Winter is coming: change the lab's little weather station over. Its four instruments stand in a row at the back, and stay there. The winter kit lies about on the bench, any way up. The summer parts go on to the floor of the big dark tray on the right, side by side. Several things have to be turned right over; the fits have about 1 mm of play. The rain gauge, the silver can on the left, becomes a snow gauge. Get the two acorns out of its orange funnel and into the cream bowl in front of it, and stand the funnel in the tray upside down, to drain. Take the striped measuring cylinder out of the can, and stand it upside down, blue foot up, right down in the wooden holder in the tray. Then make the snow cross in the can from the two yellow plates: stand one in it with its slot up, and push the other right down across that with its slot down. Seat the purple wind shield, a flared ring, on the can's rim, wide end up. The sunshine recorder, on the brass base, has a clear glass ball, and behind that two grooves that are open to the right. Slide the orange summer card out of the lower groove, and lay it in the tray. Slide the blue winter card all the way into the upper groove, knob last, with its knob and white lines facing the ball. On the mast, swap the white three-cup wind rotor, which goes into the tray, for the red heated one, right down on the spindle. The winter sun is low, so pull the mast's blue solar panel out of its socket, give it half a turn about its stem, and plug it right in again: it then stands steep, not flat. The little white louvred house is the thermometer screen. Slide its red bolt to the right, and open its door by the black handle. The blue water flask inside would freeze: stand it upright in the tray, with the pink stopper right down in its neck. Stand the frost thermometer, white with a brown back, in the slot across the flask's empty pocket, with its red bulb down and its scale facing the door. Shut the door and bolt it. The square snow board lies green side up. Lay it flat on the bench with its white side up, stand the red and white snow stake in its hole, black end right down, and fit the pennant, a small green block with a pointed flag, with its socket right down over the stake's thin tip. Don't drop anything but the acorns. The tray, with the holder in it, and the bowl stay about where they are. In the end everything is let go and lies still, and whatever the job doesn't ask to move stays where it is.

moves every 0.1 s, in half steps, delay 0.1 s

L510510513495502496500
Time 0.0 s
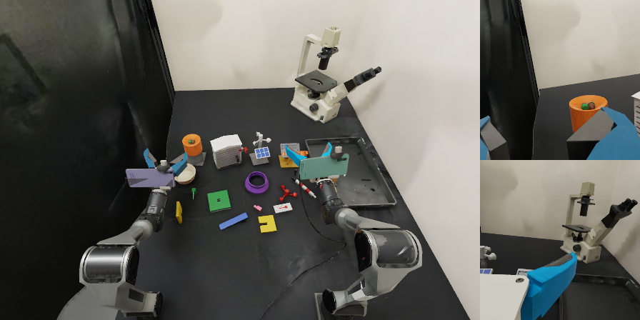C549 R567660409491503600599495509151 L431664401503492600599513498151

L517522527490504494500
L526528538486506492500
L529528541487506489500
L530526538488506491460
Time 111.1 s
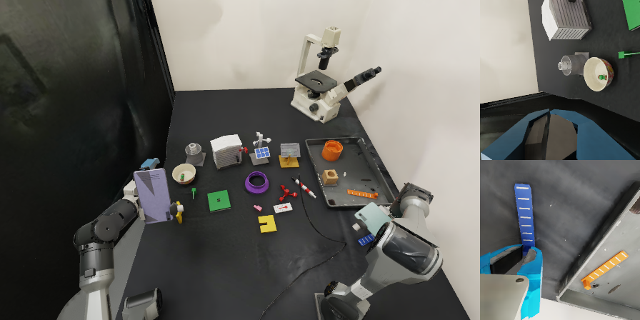C549 R639712336523597509460501591013 L438649358517548586493588453048

R501464502502500499495
R501474502502500499495
R499482503502500499495
R498484501
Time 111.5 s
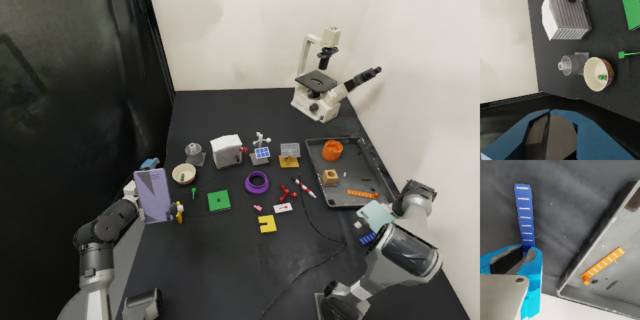C549 R639709336523597508460502592012 L438649358517548586493588453048

R499484503
R499484503
R501484502
R501484502
R499484503
R501484502
R501484502
R499484503
R501484502
R498466513505500497490
R496448523507500496490
R492432555511504496490
R488428582515508494490
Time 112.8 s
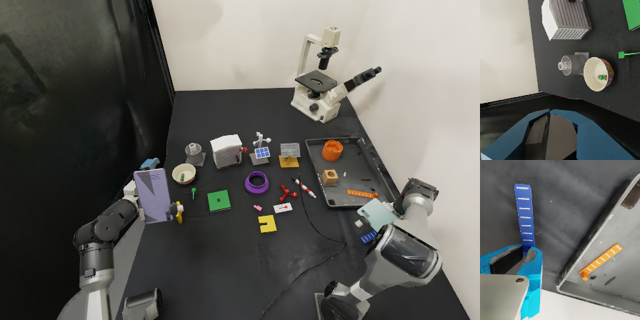C549 R640705338524597510460501592012 L438649358517548586493588453048

R482438592516510496490
R479456590514510497490
R478468583511510499490
R484480554507506501490
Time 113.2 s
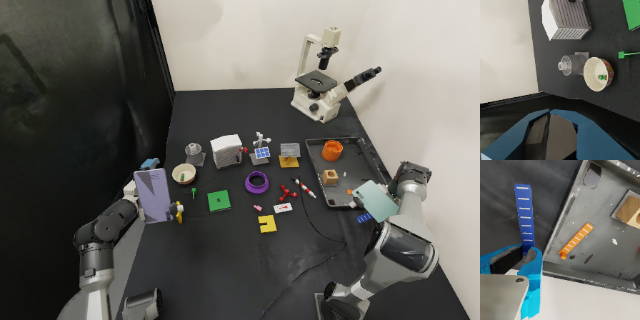C549 R638696353528594517464494593012 L438649358517548586493588453048

R483480555507506501490
R480480563509506500490
R475476578512510500490
R480480559509508500490
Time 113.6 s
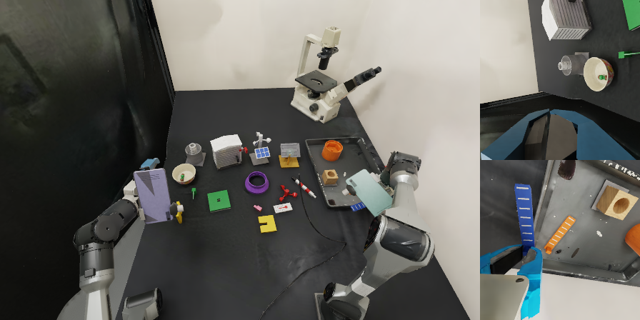C549 R635694363529594520468490594012 L438649358517548586493588453048

R480482559510506501490
R478482567512506500490
R476480580513508499490
R478482560512506500490
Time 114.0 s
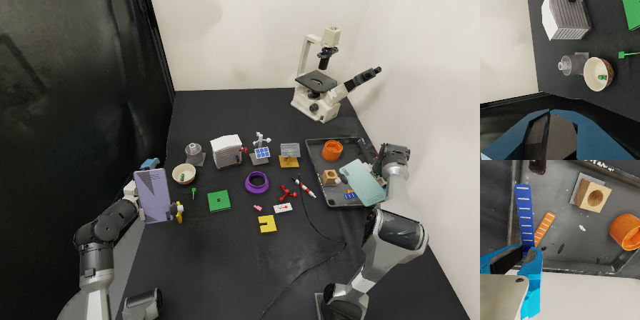C549 R632692374530592524472484595012 L438649358517548586493588453048

R479482564512506500490
R479480573513506499490
R477480586516508500490
R479482564512506500490
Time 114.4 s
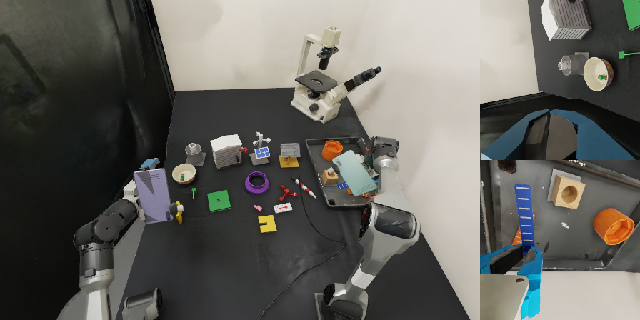C549 R630691383530591527476480595012 L438649358517548586493588453048

R477484565514506501490
R477484574515506503490
R475482587517506502490
R480484566514504501490
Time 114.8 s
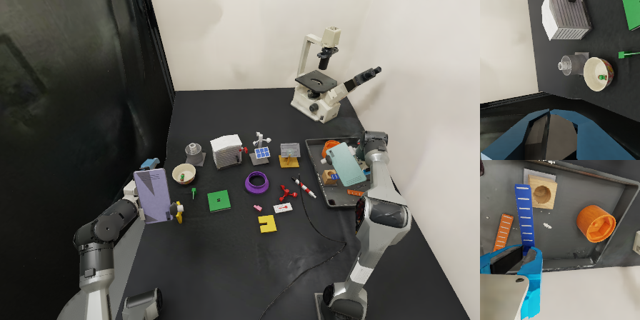C549 R626691395530590532481473594012 L438649358517548586493588453048

R475484566514504501490
R473486575517506502490
R471486587520508503490
R477486565515506503490
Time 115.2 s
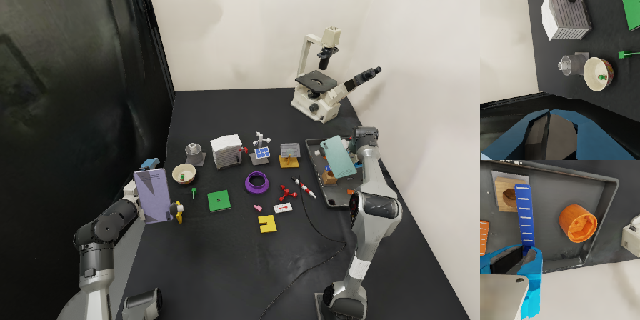C549 R622691406531588537485466593012 L438649358517548586493588453048

R473488567515504503490
R467488573518504504490
R465488586521506504490
R471488564515504503490
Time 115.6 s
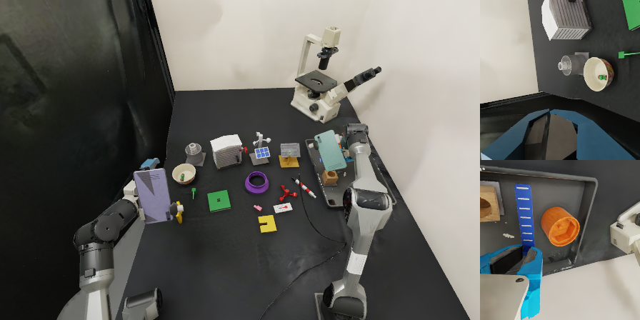C549 R618692417530586542489459591012 L438649358517548586493588453048

R464488563515504503490
R460488561516504505490
R460488563516504505490
R469488547513502502490
